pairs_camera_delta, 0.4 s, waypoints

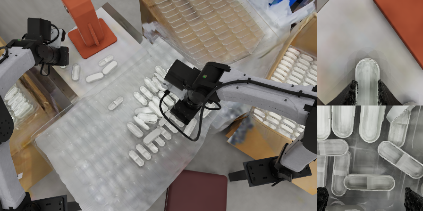R 90 11 792, -13 29 95, 62 -73 31, 81. L -366 -183 919, 1 -11 99, 100 4 -1, 23. Camera 830, 0 -34 -94

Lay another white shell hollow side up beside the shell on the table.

R: position x=+0 y=+4 z=+16 rotation rx=-1.1 ry=+2.0 rz=-0.6 grip=-1 | L: position x=+1 y=+4 z=+5 rotation rx=-0.8 ry=-0.1 rz=+0.0 grip=-4
